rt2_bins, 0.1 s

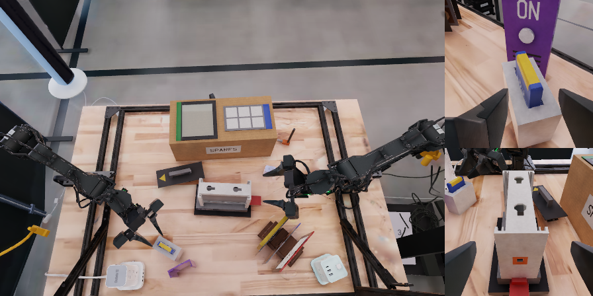R -52 -133 196, 8 90 -43, 100 -8 1, 79. L -179 229 99, -63 -64 -44, -71 70 0, 41. Camera -291 9 1034, 41 -1 -91, -3 -100 -1

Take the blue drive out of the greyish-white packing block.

0 128 128 128 128 128 128 0 126 126 125 128 128 128 126
